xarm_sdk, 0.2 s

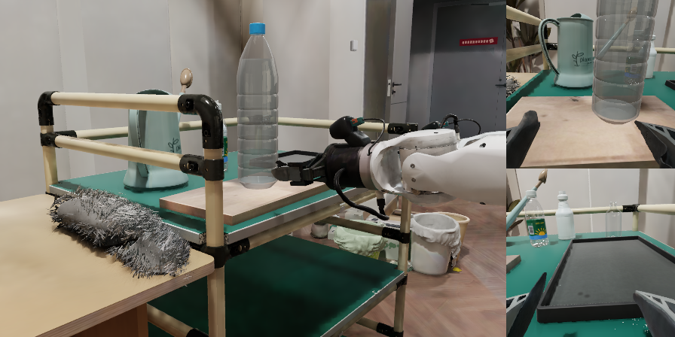R 485 -167 82, 99 3 -13, 2 -100 -6, 86. L 481 199 107, 99 -4 -15, -4 -100 4, 85. Camera 5 829 262, 66 -72 -19, -74 -67 0
right.set_servo_cartesian([485.2, -166.7, 82.2, -154.0, -81.7, -24.5])
right.set_gripper_position(850)
left.set_servo_cartesian([480.8, 199.0, 106.6, 165.2, -81.1, 12.4])
left.set_gripper_position(845)

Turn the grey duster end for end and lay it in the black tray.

left.set_servo_cartesian([466.5, 228.9, 115.6, 168.5, -79.1, 9.2])
